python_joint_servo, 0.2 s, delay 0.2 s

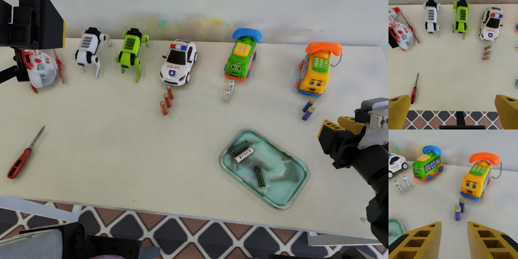R joints -26 66 7 31 -40 -17, 290 -250 103, 89 29 -35, 30 -95 -2, 28. L joints 13 78 97 -83 7 10, 276 274 312, 45 -1 -89, 1 -100 2, 94. Camera 36 -1 545, 44 7 -89, 9 -100 -4
right.servo_j([-0.447, 1.145, 0.127, 0.534, -0.694, -0.303])
right.gripper.move(0.028)
left.servo_j([0.223, 1.353, 1.687, -1.455, 0.117, 0.183])
left.gripper.move(0.094)

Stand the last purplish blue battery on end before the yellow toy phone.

right.servo_j([-0.457, 1.139, 0.133, 0.532, -0.703, -0.325])
